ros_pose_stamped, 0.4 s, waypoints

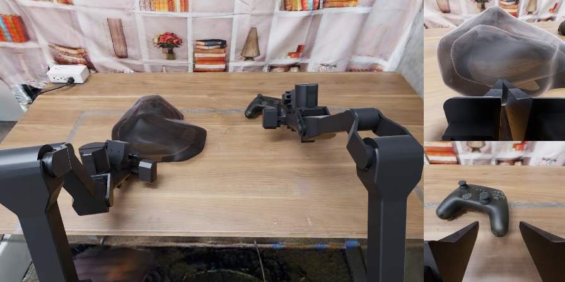R 596 -219 58, 84 0 -54, 0 -100 0, 59. L 458 252 25, 89 -24 -38, -26 -97 -1, 0. Camera -85 19 638, 70 1 -72, 0 -100 -1
right_pose: {position: {x: 0.5957, y: -0.2194, z: 0.0575}, orientation: {x: 0.878, y: 0.002, z: 0.479, w: 0.001}}
right_gripper: {position: 0.0589}
left_pose: {position: {x: 0.4577, y: 0.2520, z: 0.0252}, orientation: {x: 0.823, y: -0.111, z: 0.553, w: 0.069}}
left_gripper: {position: 0.0000}

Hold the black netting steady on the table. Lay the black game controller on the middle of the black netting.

right_pose: {position: {x: 0.6190, y: -0.2210, z: 0.0253}, orientation: {x: 0.878, y: 0.031, z: 0.478, w: -0.013}}
right_gripper: {position: 0.0579}
left_pose: {position: {x: 0.4558, y: 0.2520, z: 0.0217}, orientation: {x: 0.828, y: -0.111, z: 0.544, w: 0.073}}
